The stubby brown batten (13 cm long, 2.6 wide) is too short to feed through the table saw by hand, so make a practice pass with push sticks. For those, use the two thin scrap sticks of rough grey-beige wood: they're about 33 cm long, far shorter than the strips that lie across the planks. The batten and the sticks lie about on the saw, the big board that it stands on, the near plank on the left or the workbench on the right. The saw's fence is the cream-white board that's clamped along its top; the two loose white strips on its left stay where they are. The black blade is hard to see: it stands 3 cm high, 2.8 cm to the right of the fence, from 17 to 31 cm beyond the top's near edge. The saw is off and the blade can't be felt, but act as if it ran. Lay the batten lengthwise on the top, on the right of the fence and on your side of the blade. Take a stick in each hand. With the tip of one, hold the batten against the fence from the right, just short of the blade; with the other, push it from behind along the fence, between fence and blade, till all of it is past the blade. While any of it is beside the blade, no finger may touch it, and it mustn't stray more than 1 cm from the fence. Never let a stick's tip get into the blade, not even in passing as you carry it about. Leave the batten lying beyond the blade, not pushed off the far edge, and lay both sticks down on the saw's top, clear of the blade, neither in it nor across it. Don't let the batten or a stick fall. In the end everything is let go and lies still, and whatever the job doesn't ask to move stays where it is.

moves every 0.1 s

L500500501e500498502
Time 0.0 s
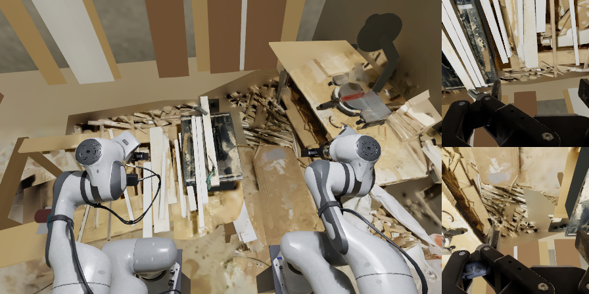C557 R593711379499588548400502494088e583668227 L411710371498588547400499499088e431666223

L500499505499500500500e499493507
L501499512498500500500e498484515
L502499520496500500500e497475525
L504500526495499500500e496470533
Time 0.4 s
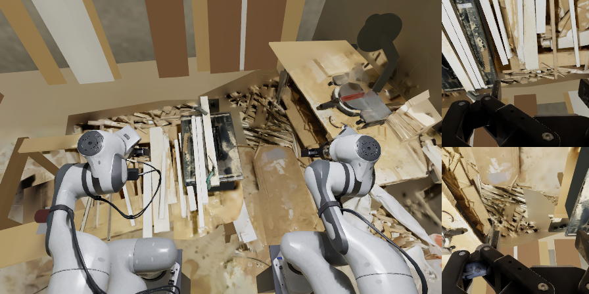C557 R593711379499588548400502494088e583668227 L411710376498590543400498499088e430660230

L505501531494499500500e496468540
L507504536494500500500e496468547
L509508541493500499500e497468554
L512513546493500500500e498470561
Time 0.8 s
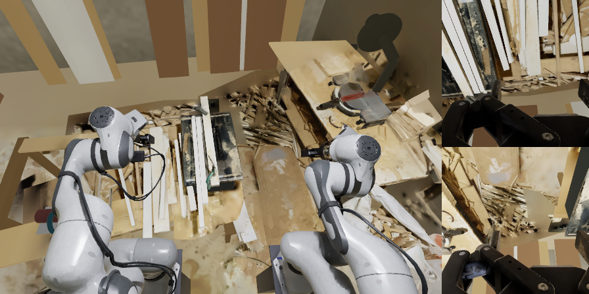C557 R593711379499588548400502494088e583668227 L414712391498594535400499499088e428648249

L515518549492500500500e499474567
L519525552492500500500e500480572
L520531552492501500500e502486575
L523538552492501500500e504493576
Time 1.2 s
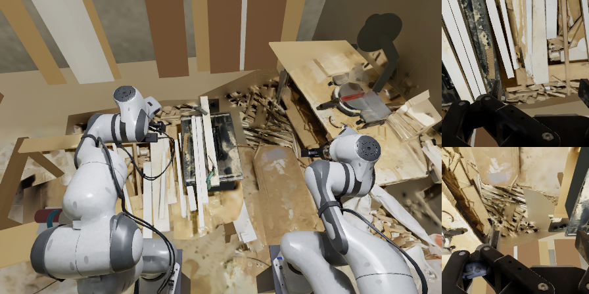C557 R593711379499588548400502494088e583668227 L421724411498597523400498500088e428641278

L526544550492501499500e506501576
L528549547492501499500e507507575
L528553543492501499500e508514571
L528555537493501500500e508519565
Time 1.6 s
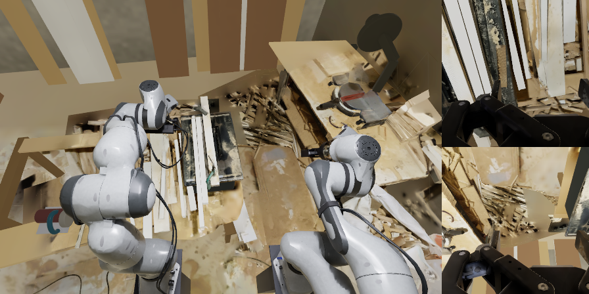C557 R593711379499588548400502494088e583668227 L431743428500599513400499502088e430643305

L527555532493501499500e509523559
L527554526494501499500e510525552
L523550521495500499500e509525544
L520544515496500500500e508523536
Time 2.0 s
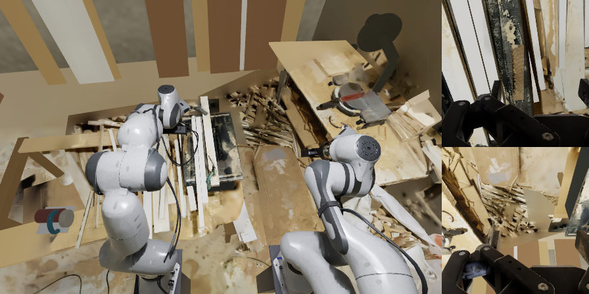C557 R593711379499588548400502494088e583668227 L442768439501600503400501503088e434653328

L517536510496500500500e507520528
L512526508497500499500e505516520
L506514505e503509511
L502504501e501503504
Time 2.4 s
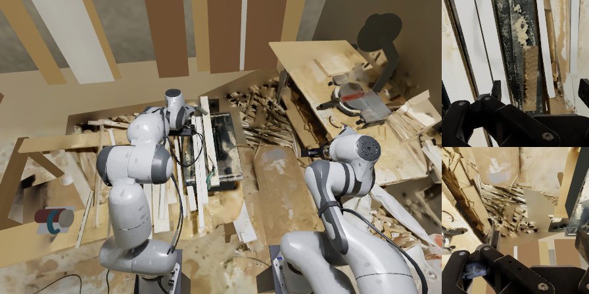C557 R593711379499588548400502494088e583668227 L447778442502600499400502503088e435659336

L501499500
hold
hold
hold
hold
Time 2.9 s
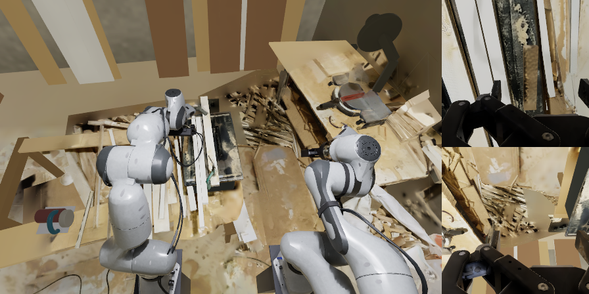C557 R593711379499588548400502494088e583668227 L447778442502600500400502503088e436660336

L500509506500500500460
L500518512500499500460
L500526517500499500460
L500526518500499500465
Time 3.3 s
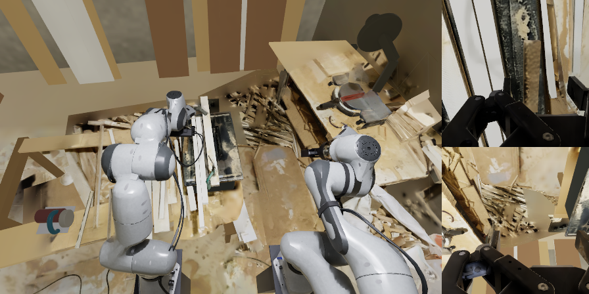C557 R593711379499588548400502494088e583668227 L447785446502600499400502502063e436664341

L500522517500499500475
L500522517500499500483
L500525516500499500492
L500526515
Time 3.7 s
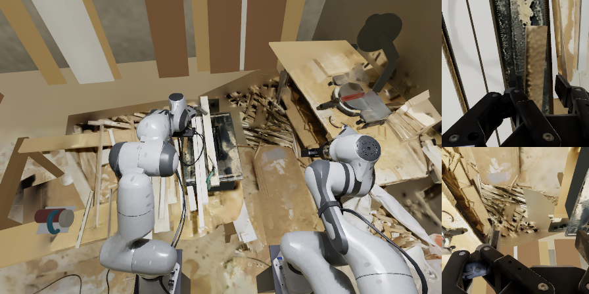C557 R593711379499588548400502494088e583668227 L446795452501600499400501501041e437672348

L499525510
L500525506
L500520502
L500515502
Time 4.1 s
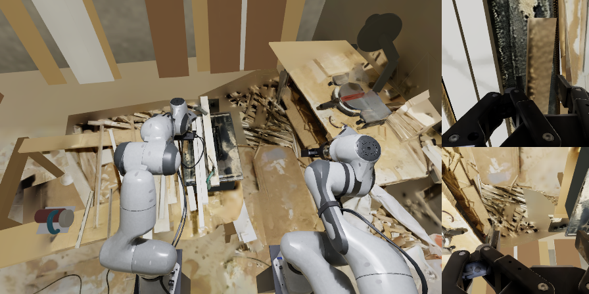C557 R593711379499588548400502494088e583668227 L446804453501600499400501501041e437678352

L500505501500499500460
L501501502500499500460
L500500501500500500462
L500500500500500500471
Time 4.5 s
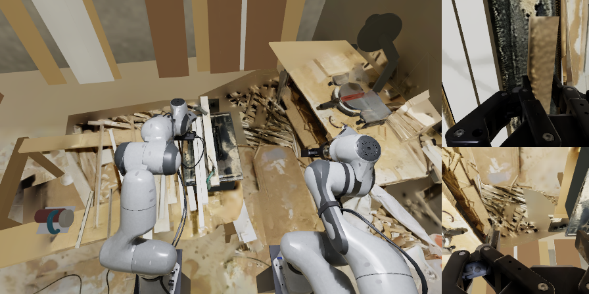C557 R593711379499588548400502494088e583668227 L446805454501600499400501501026e437679353

L500500500500500500474
L500500500500500500474
L500500500500500500474
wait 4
L500492500
L500483500
L500471500
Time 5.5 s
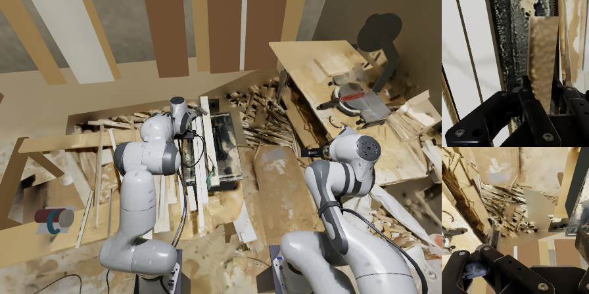C557 R593711379499588548400502494088e583668227 L446801454501600500400501501026e437677351

L500466499
L500472498
L499479498
L499491499
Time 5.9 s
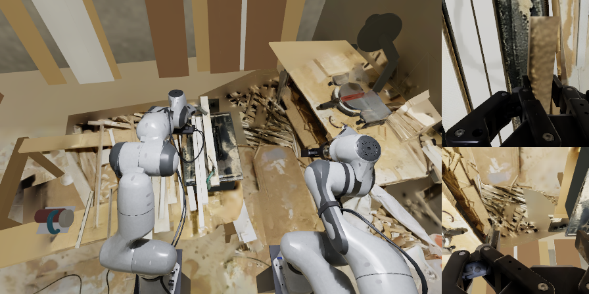C557 R593711379499588548400502494088e583668227 L446790454501600499400501501026e437672348

L499498500
hold
hold
hold
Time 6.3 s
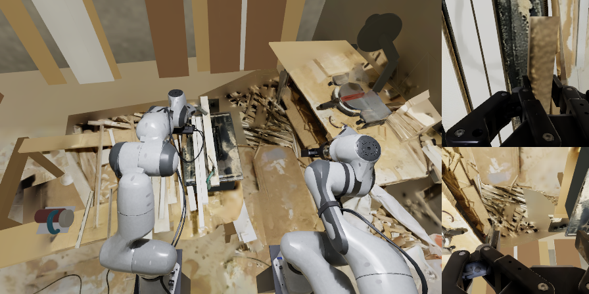C557 R593711379499588548400502494088e583668227 L446790454501600499400501501026e437672348

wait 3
R496503501500496500500 L511499496500503500490
R493506501501493501500 L521499493500506500490
R489509503501490502500 L529498490500507500490
R488510503502488502500 L528498489500506500490
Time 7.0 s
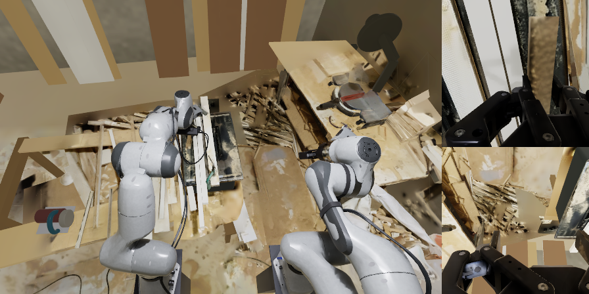C557 R590714379493587548401501483088e587669227 L455790452501600499400501508026e439671347

R487510503502487502500 L525498489500506500490
R487510503502487502500 L526498488500506500490
R487510502502488502500 L526498488500505500490
R487510502501488502500 L526498488500504500490
